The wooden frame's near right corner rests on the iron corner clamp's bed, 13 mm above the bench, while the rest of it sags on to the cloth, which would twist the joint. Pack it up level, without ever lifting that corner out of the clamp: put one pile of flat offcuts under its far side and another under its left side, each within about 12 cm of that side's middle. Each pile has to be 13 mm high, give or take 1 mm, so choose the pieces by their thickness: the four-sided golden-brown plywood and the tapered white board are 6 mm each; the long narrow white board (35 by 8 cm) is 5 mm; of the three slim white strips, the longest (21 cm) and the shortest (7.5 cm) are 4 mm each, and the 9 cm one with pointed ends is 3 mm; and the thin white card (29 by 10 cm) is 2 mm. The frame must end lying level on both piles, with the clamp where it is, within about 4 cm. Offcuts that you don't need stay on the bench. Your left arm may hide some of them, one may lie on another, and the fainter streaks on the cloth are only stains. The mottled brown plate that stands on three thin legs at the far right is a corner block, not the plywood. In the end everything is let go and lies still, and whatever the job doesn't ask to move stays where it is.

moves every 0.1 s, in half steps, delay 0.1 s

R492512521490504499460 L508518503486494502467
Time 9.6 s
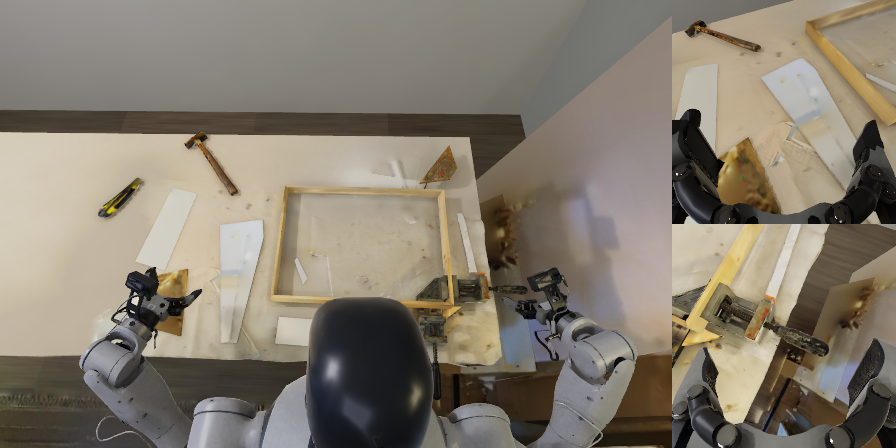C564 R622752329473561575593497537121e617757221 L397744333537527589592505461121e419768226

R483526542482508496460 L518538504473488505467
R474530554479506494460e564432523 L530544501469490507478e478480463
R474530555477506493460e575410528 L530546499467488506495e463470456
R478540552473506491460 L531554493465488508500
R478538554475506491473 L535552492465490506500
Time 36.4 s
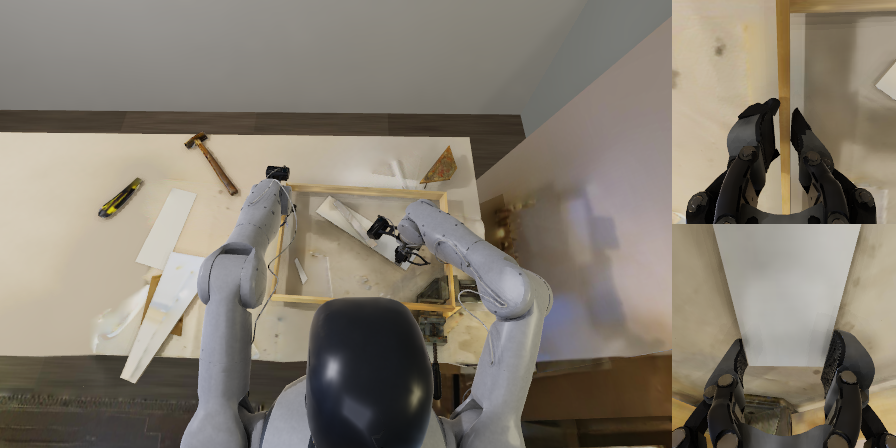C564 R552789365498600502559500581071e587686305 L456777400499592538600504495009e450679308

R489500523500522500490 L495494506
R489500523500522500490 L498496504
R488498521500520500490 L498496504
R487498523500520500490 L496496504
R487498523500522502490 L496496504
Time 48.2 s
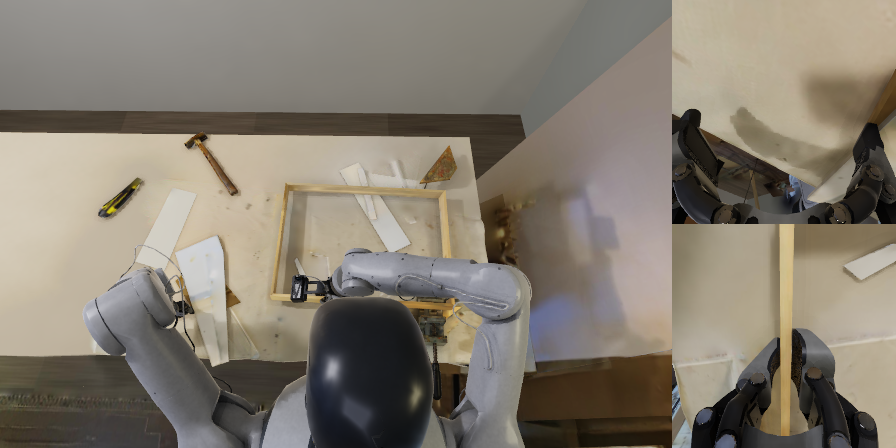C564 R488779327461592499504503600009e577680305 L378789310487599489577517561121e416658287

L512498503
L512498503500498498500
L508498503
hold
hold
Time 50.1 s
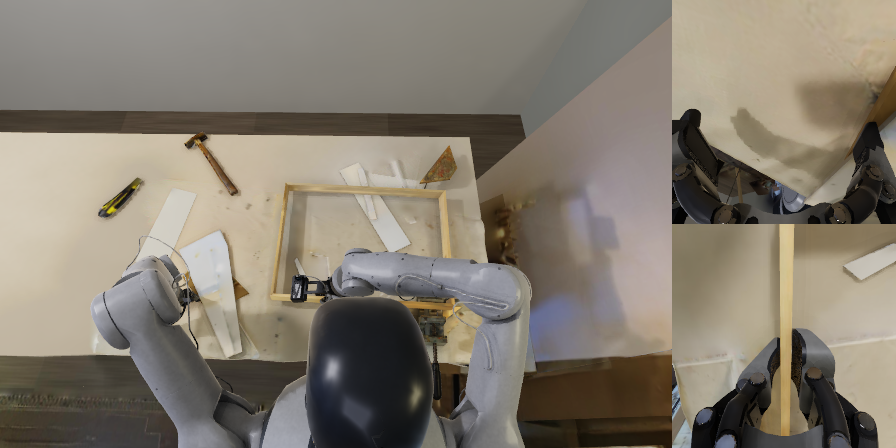C564 R488779327461592499504503600009e577680305 L382788318487599489572517567121e418660290

L532500524
L530500523500498498500
L530502523
L529502525500498500500
L529500525500496500500
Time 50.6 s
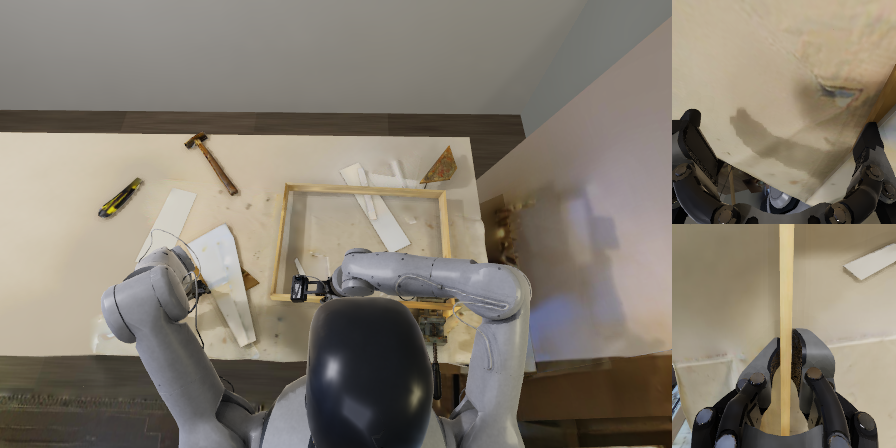C564 R488779327461592499504503600009e577680305 L390788324488599489570516570121e421661292

L529500525
L530502523500498500500
L530502523
L529500525500498500500
L529500525
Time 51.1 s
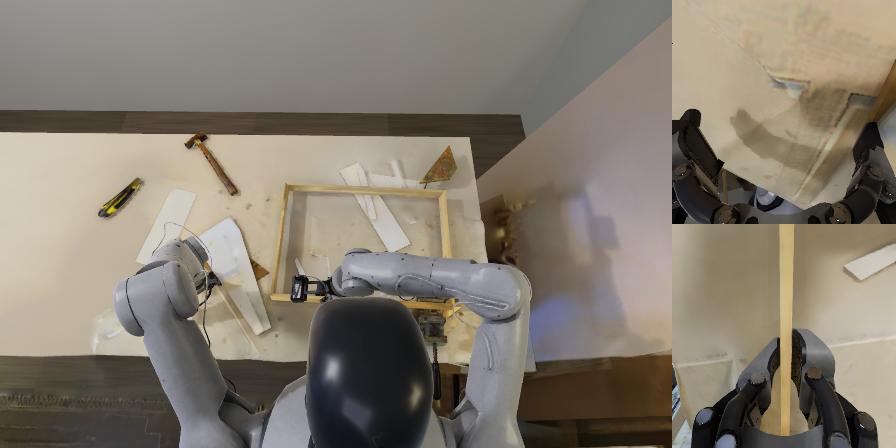C564 R488779327461592499504503600009e577680305 L398788330489599488568516572121e424662295

L529502525500498500500
L529502525500496500500
L529502527
L529500527500498500500
L529500525
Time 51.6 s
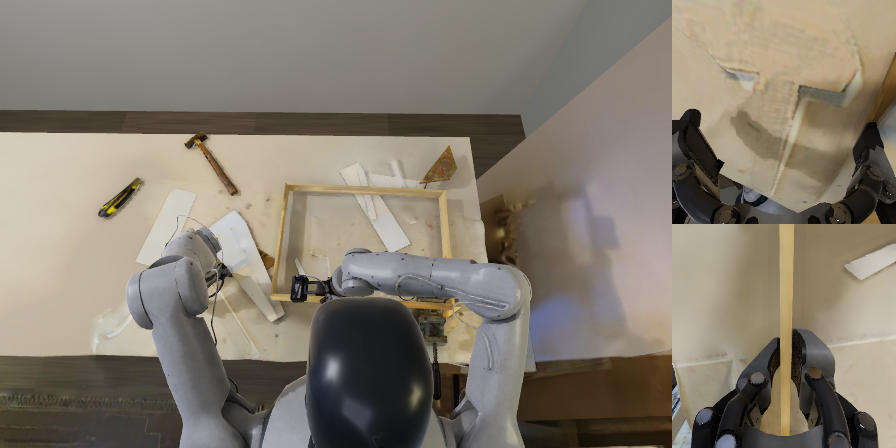C564 R488779327461592499504503600009e577680305 L405788336489599488566516574121e428664297

L529502525500498500500
L527502525
L527502527500498500500
L527502527500496500500
L529502527
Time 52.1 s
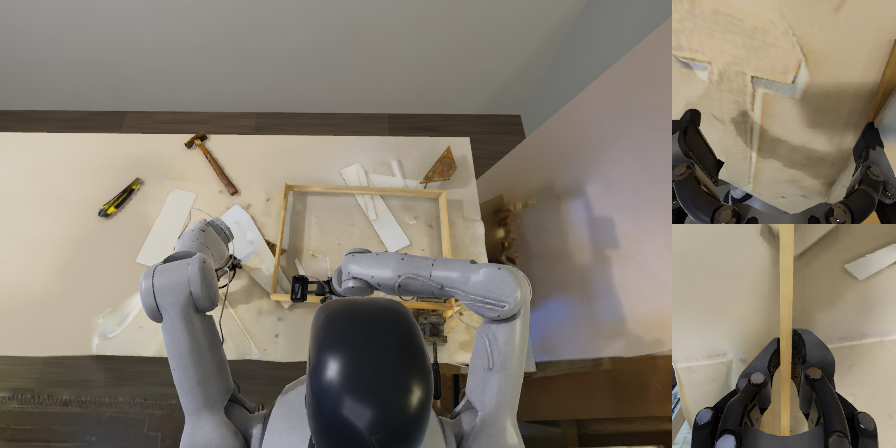C564 R488779327461592499504503600009e577680305 L412788343489599487564517575121e432666300

L529502527500498500500
L527502527
L527502527500496500500
L527502527
L527502529
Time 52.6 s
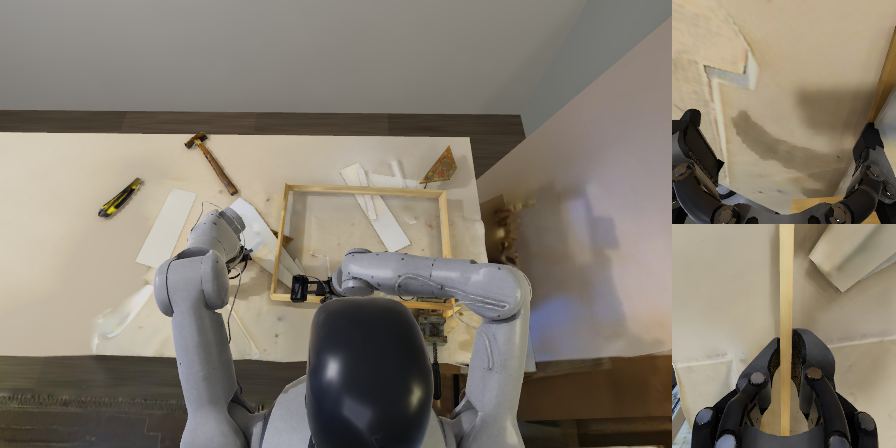C564 R488779327461592499504503600009e577680305 L419788349490599487561517577121e436670303

L527502527500498500500
L525502525
L516502518502498500500
L513502513
L511500513
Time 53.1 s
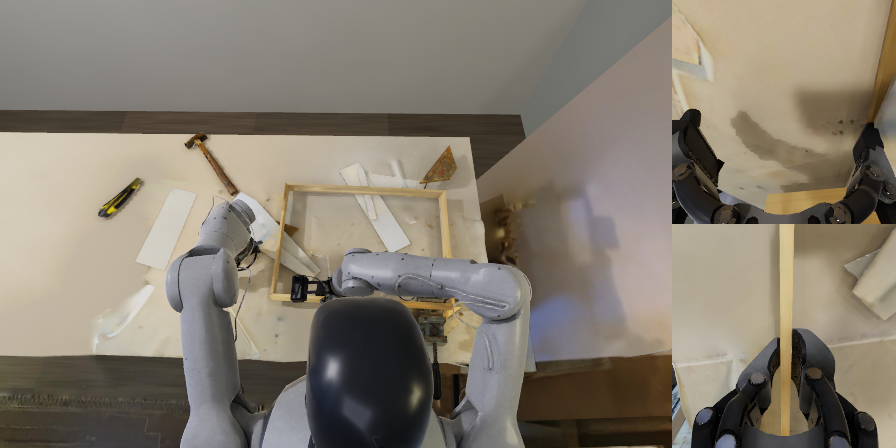C564 R488779327461592499504503600009e577680305 L425788355490599487559517579121e439673305

L513500513
L509502509500498500500
L506502505e518508504
R500504500502500498492 Le518504504
R500508500 L494502499
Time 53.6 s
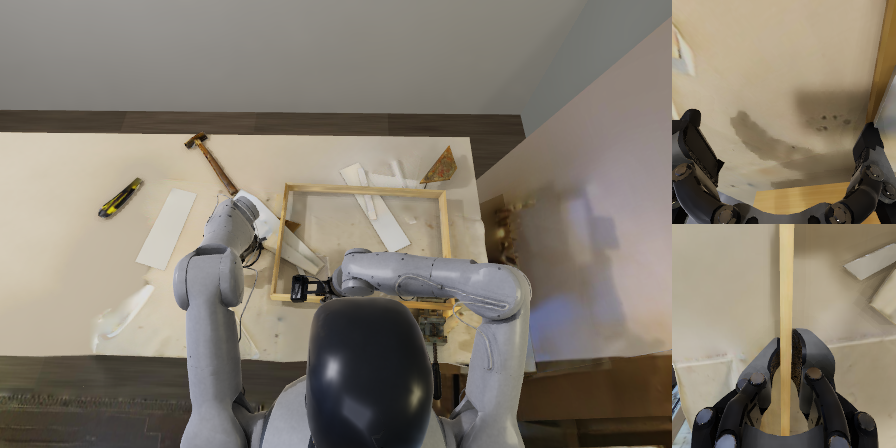C564 R488780327462592499504503600009e577680305 L428788357490599487559516579121e441674306

R500512500502500496492 L496502500
R500514500 L498500500
R500510500502500496492
R502506500
hold
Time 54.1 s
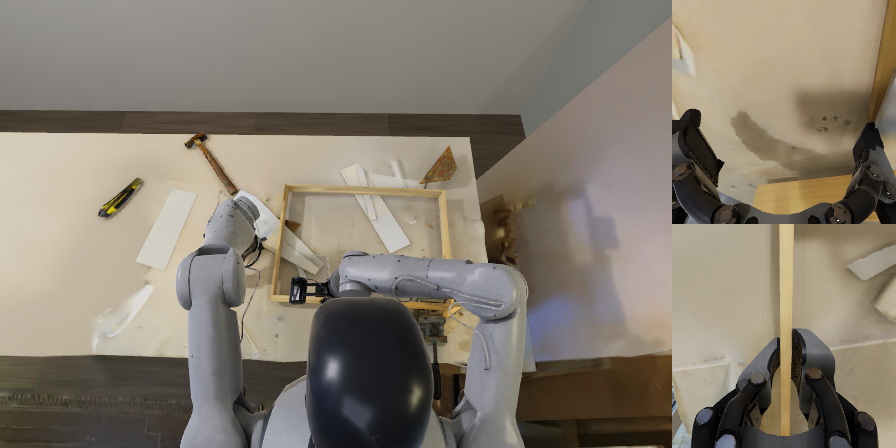C564 R488781327463593500504501600009e575680305 L427788357490599487559516579121e442674306

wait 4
R502488502500500500540 L493482493
R502476502500500500540 L488462485
R498456500500502502533 L479452476
R498444498500500502513 L475452469
R498438500 L477450469
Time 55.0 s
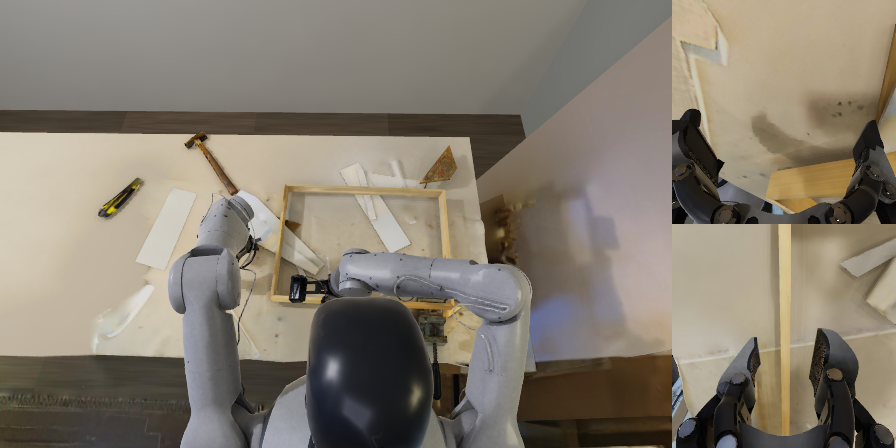C564 R489776327464593501504501600048e576677303 L424781353490599487559517579121e441668303

R498438502 L481446476
R496462500 L489466489
R496486500 L496488498
hold
hold
